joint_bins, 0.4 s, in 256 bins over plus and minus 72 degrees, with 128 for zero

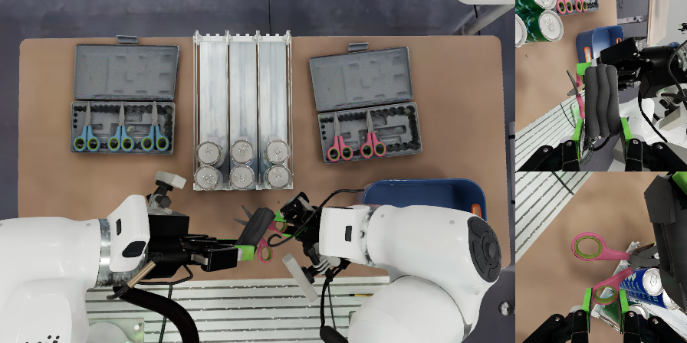R joints 41 -22 -7 -142 37 135 -117, 371 -66 198, 0 57 -82, 80 50 34, 34. L joints -44 -25 11 -141 -63 128 10, 339 18 285, -9 -84 -54, -8 -53 84, 43. Camera 442 1 856, 5 -3 -100, -1 -100 3

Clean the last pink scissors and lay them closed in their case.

128 128 128 128 128 128 128 1 127 128 128 124 124 131 133 7
